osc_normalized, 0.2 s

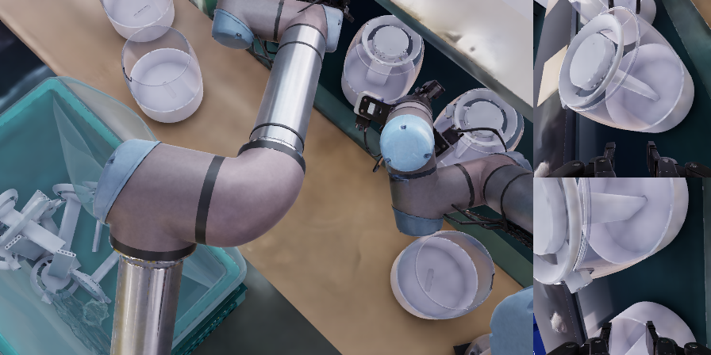R 539 -230 128, 54 -40 -74, -30 73 -61, 37. L 745 -139 127, -15 -68 -71, -29 72 -63, 36. Camera 148 156 1066, 30 -7 -95, -22 -98 0

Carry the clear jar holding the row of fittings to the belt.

done
